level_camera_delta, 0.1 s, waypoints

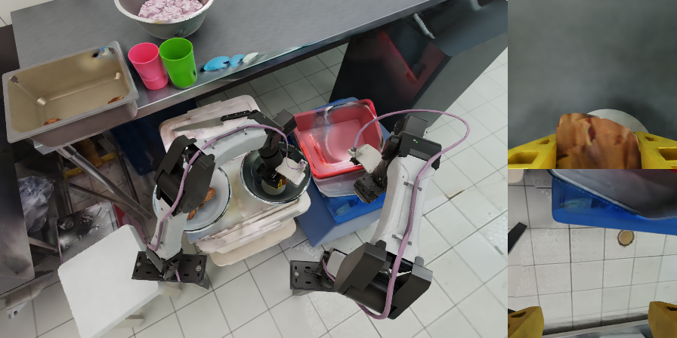R 320 659 293, 14 98 14, 84 -19 52, 60. L 87 767 367, 36 91 -22, -61 4 -79, 39. Camera 840, 0 88 47, 100 0 0

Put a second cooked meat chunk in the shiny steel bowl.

R500500500500499500499 L503516489492501502461
